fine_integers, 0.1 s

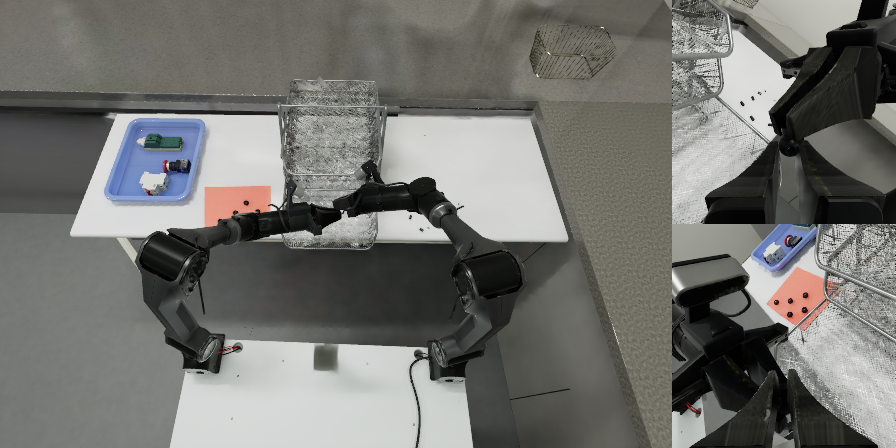R 324 -23 199, 18 87 -47, 74 -43 -52, 6. L 306 -16 175, 29 -93 -21, -74 -36 56, 14. Camera -161 -27 978, 48 1 -88, 3 -100 0
32383,-2327,19907,-19891,-7791,-6959,595,30580,-1597,17459,17720,-5986,8950,1409

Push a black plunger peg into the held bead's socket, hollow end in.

31993,-2754,19794,-19310,-7279,-7937,72,30715,-1584,17747,17561,-6038,9026,0
